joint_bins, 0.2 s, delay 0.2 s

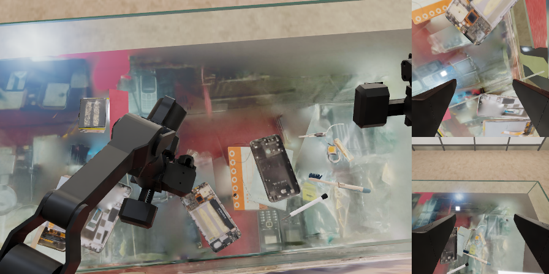R joints 2 68 75 -45 0 1, 345 -289 299, 78 3 -63, 3 -100 -1, 86. L joints -31 108 77 -60 0 79, 290 128 53, -2 1 -100, -94 35 2, 83. Camera -6 49 920, 42 -4 -91, -9 -100 0

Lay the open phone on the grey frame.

128 128 128 128 128 128 255 106 136 138 126 129 154 247
